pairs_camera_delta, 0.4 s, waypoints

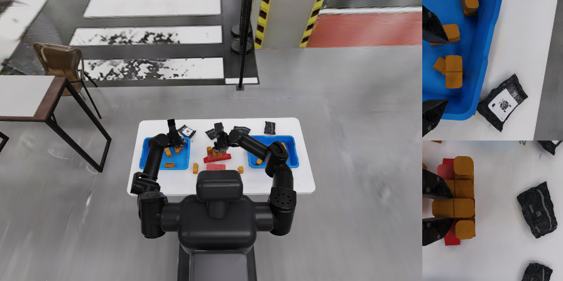R 55 67 1503, -2 27 96, 99 -15 7, 25. L -224 22 1534, -7 11 99, 98 -19 9, 77. Camera 1437, -2 -52 -86

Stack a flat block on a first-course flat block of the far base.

R: position x=-1 y=+0 z=+0 rotation rx=+0.1 ry=+0.0 rz=-0.2 grip=+13 | L: position x=+0 y=+0 z=+7 rotation rx=+0.2 ry=+0.1 rz=+0.0 grip=+1
